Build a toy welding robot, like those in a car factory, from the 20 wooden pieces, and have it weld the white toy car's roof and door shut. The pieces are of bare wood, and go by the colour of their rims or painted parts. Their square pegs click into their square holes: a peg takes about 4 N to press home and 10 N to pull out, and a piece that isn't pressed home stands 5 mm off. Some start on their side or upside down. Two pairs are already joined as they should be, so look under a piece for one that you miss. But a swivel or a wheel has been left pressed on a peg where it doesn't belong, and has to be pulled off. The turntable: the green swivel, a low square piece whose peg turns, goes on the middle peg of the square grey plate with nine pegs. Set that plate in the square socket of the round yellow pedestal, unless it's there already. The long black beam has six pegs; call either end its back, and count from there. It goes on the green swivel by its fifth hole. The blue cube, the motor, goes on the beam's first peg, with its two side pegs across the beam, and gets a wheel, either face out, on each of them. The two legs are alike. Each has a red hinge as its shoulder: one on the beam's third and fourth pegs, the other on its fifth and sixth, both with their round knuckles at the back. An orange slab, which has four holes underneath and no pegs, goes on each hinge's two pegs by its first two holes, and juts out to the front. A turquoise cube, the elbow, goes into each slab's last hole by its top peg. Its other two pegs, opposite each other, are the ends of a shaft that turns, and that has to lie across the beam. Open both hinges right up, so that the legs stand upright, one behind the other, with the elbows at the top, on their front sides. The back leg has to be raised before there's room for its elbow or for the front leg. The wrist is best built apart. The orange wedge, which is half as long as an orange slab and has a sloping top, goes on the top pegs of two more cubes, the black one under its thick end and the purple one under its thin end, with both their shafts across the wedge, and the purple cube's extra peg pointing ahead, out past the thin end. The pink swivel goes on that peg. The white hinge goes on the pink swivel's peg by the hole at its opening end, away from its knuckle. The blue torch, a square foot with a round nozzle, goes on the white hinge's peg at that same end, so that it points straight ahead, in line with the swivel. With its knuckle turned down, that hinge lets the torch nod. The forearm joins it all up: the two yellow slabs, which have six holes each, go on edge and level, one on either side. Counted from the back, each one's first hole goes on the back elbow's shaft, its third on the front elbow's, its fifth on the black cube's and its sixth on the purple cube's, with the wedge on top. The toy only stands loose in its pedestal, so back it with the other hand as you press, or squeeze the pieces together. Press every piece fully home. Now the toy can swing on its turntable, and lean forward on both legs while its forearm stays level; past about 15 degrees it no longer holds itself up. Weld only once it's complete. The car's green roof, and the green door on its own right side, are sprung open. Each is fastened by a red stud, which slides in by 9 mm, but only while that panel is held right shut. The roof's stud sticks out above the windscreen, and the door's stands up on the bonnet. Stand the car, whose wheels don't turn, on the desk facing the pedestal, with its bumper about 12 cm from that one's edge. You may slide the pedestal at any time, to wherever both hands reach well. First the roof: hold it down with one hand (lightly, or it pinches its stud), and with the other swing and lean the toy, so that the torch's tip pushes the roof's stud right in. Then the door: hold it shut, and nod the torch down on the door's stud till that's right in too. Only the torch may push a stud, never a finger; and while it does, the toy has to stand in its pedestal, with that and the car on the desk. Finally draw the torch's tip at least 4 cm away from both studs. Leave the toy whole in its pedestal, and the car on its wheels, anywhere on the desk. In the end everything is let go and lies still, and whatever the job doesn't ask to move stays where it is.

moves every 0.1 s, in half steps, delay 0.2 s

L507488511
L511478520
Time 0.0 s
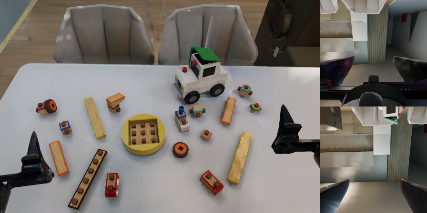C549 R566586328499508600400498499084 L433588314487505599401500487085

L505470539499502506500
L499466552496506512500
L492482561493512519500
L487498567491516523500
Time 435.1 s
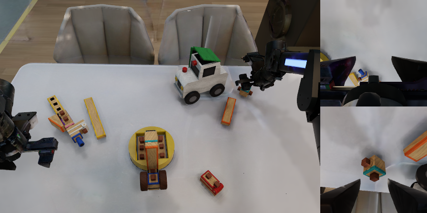C549 R584665421491587549402500482045 L421635321500600501400500493077

R499512506
R499508504500500502460
R500502500500500502460
R502502498500502500469
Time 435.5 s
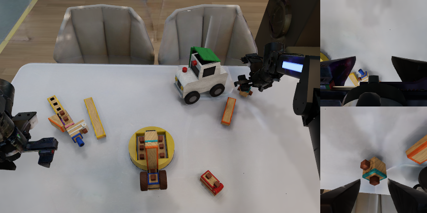C549 R583667423490587549402500481038 L421635321500600501400500493077

R502502498500502500484
R502502498500502500484
R502502498500502500484
hold
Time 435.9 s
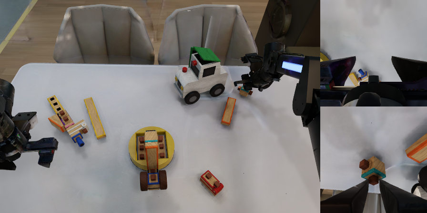C549 R583667423490586550402500481016 L421635321500600501400500493077

hold
hold
hold
hold
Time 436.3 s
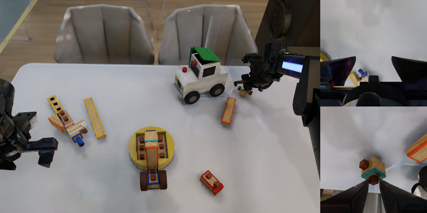C549 R583667423490586550402499481016 L421635321500600502400500493077

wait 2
R500486498
R498470498
R488456484498504502490
R479444477500508502490
R468446469500516502490
R461454462498522502490
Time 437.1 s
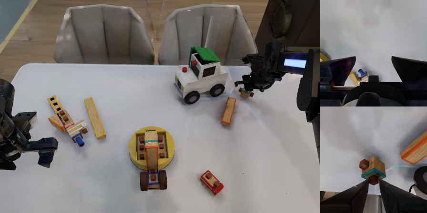C549 R583665418491588546401499484016 L421635321500600502400500493077

R458466454496526503490
R460470454496526501490
R462472455498528502490
R462474453500528500490
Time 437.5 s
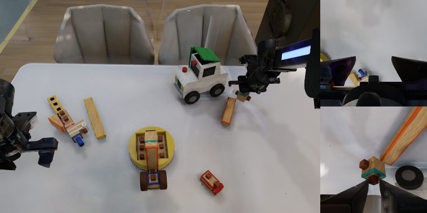C549 R576660409496590543400497495016 L421635321500600502400500493077

R477478475502520500490
R475480476504520499490
R471480462502524498490
R472480470502518498490
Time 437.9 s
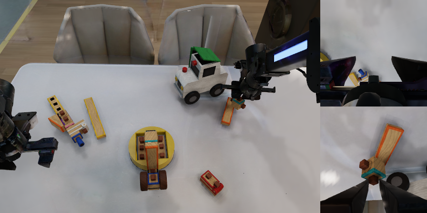C549 R569658398502592538401498512016 L421635321500600502400500493077

R469480472506520499490
R471484460506524497490
R473484472504518497490
R469484472506518499490
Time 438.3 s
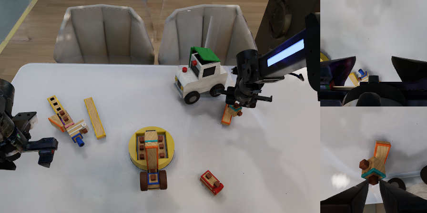C549 R563657388509593536403500525016 L421635321500600502400500493077

R471484462508524497490
R472488466508520497490
R468488465510520497490
R469490460511526495490
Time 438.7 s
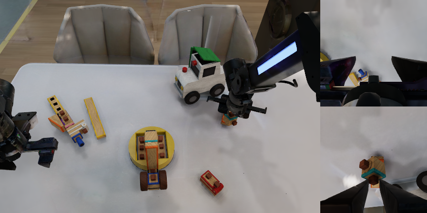C549 R558657380514592535406501535016 L421635321500600502400500493077

R472490468511520495490
R470492466512520498490
R471494460515524496490
R472494470513520496490
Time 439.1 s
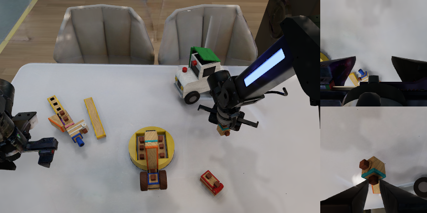C549 R551658370521591536411502546016 L421635321500600502400500493077

R475500474514518498490
R481504475515520496490
R479506473513516496490
R486512484508510497490
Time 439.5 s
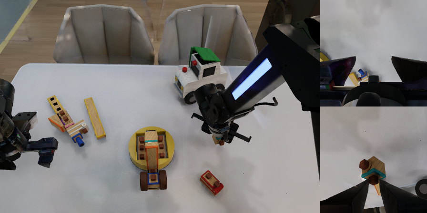C549 R546659362527588538417501556016 L421635321500600502400500493077

R495516493506506499490
R498516500504504499490
R500506502
R499504506
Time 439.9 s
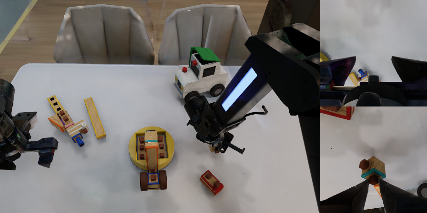C549 R543663358530587540420500561016 L421635321500600502400500493077

R501504508
R501508506
R501506508
R499506508
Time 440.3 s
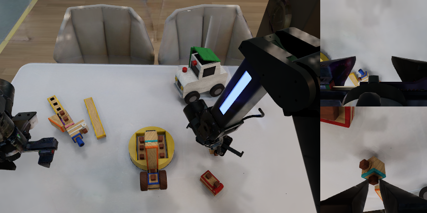C549 R543666357530587539421500561016 L421635321500600502400500493077

R499504508
R501500508
R501500508
R501500508
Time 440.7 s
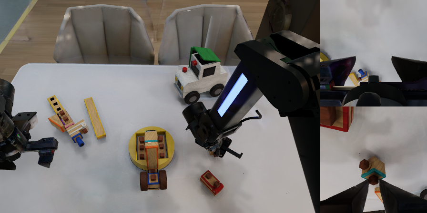C549 R543667357531586540421500561016 L421635321500600502400500493077

R501500508
R501500508
R501500508
R501500508
R499500508
R501500508
R501500508
R501500508
R499500508
R501500508
R501500508502500500520
R499500508502500500520
R499500508502500502516
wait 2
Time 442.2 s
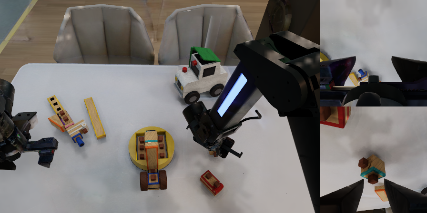C549 R544667358532586541421500562033 L421635321500600502400500493077

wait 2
R493486493
R490474487
R493460493498498498500
R499456504496498497500
